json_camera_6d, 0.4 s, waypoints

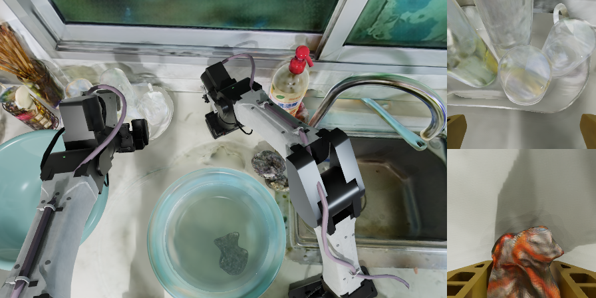R 2 -66 808, -11 15 98, 89 -43 17, 41. L -246 -48 674, -7 -33 94, 100 -9 4, 86. Camera 754, 1 -37 -93
{"right": {"position": [0.002, -0.066, 0.808], "rotation": [-0.451, -0.888, 0.085, 0.885, -0.434, 0.167], "gripper": 0.041}, "left": {"position": [-0.246, -0.048, 0.674], "rotation": [-0.068, -0.942, -0.330, 0.995, -0.086, 0.041], "gripper": 0.086}}

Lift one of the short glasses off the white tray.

{"right": {"position": [0.004, -0.035, 0.671], "rotation": [-0.423, -0.906, -0.011, 0.904, -0.422, 0.067], "gripper": 0.000}, "left": {"position": [-0.245, -0.064, 0.717], "rotation": [-0.069, -0.942, -0.329, 0.995, -0.088, 0.044], "gripper": 0.085}}
